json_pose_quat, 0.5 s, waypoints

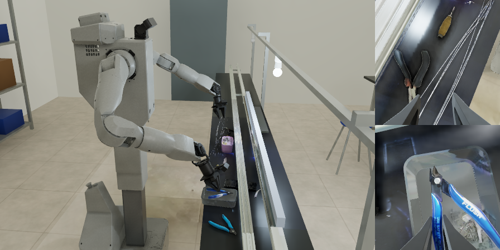R 523 -400 48, 51 -15 -85, -27 -96 1, 13. L 550 503 109, 22 -49 -85, -92 -40 -1, 37. Base. Head 0 57. Camera 489 -1790 880, -8 94 -34, 100 8 0
{"right": {"position": [0.523, -0.400, 0.048], "rotation": [0.042, 0.952, -0.128, 0.273], "gripper": 0.013}, "left": {"position": [0.550, 0.503, 0.109], "rotation": [0.148, 0.803, -0.527, 0.234], "gripper": 0.037}, "base": [0.000, 0.000, 0.000], "head": [0.000, 1.001]}

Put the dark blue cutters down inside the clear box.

{"right": {"position": [0.525, -0.400, 0.041], "rotation": [0.040, 0.951, -0.132, 0.277], "gripper": 0.028}, "left": {"rotation": [0.149, 0.803, -0.527, 0.235], "gripper": 0.038}}
